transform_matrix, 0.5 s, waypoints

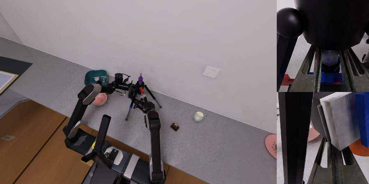R 417 36 159, 28 96 8, 91 -24 -33, 0. L 473 -4 237, 29 -95 -12, -96 -29 -1, 20. Camera -161 -277 1152, 54 24 -81, 41 -91 0
right matrix: 0.297 0.914 0.277 0.417 -0.162 -0.238 0.958 0.036 0.941 -0.329 0.077 0.159; gripper: 0.000
left matrix: 0.025 -0.957 0.290 0.473 -0.122 -0.290 -0.949 -0.004 0.992 -0.012 -0.124 0.237; gripper: 0.020

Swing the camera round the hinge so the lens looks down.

right matrix: 0.325 0.903 0.280 0.418 -0.133 -0.250 0.959 0.038 0.937 -0.348 0.039 0.124
left matrix: 0.049 -0.957 0.287 0.473 -0.140 -0.291 -0.946 -0.005 0.989 0.006 -0.148 0.243; gripper: 0.000
